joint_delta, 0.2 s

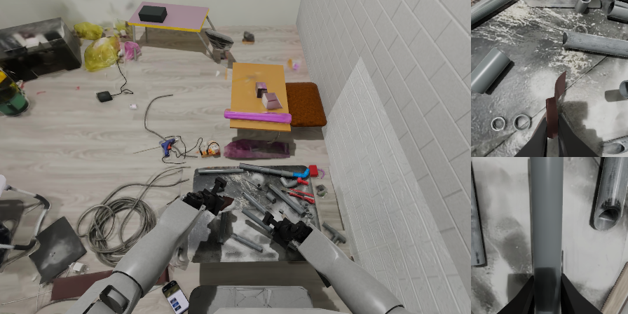R joints 1 -20 37 67 11 -25 26, 385 -104 60, 23 33 -91, 83 -55 1, 21. L joints 7 23 -36 -66 16 29 19, 502 127 122, 35 -41 -84, -60 -79 13, 9. Torso joints -418. Base. Camera 160 58 1083, 50 1 -86, 1 -100 0

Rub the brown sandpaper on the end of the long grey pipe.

R499504502499500500500479 L501500500497500500500491 B500500500
